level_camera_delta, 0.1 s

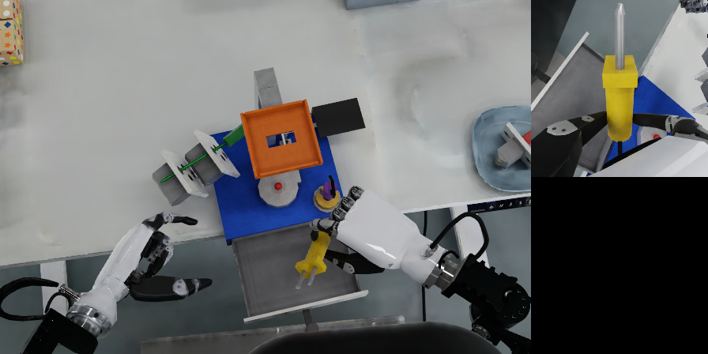R 75 1046 212, -73 68 -7, -55 -53 65, 21, tips -15 123 191, -16 172 200, -26 128 150, -48 134 144, -69 139 137. L -90 1011 200, 97 10 23, -25 22 94, 82, tips 57 105 193, 57 206 200, 60 136 146, 80 139 136, 101 145 128. Camera 1181, 0 96 29, 100 0 0

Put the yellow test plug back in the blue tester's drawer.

R502502500500500500481t500500500i500500500 L513500498497506502504t500500500i500500500
